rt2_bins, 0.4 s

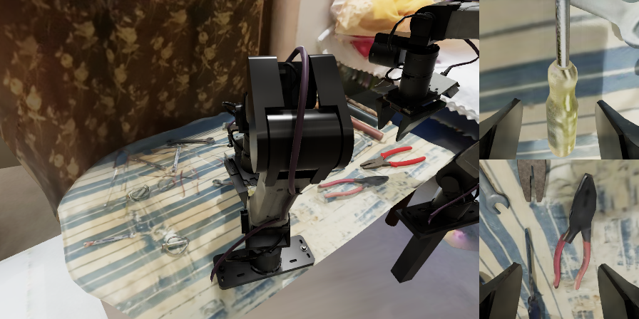R 168 -160 149, 2 -22 -98, -100 -8 0, 54. L 159 198 17, 18 3 -98, 11 -99 -1, 53. Camera -286 367 523, 75 -22 -63, -28 -96 0

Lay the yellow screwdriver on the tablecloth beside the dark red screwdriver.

0 128 128 128 128 128 128 95 128 128 130 127 128 127 255
